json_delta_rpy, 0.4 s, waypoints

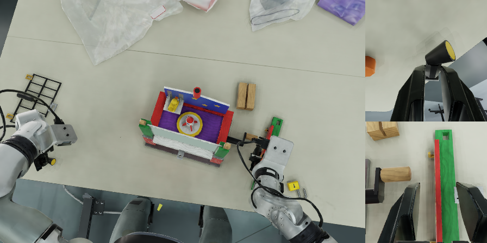R 297 -200 56, 70 -12 -70, -17 -99 0, 35. L 177 348 34, -36 15 -92, -75 -64 19, 13. Camera 141 -16 837, 24 4 -97, 17 -98 0

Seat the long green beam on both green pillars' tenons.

{"right": {"position": {"x": 0.7, "y": -0.3, "z": 0.1}, "rotation": {"roll": -0.1, "pitch": 0.0, "yaw": -0.1}}, "left": {"position": {"x": -2.2, "y": 4.7, "z": 12.5}, "rotation": {"roll": 1.7, "pitch": 0.7, "yaw": -0.6}, "grip": 0.00}}
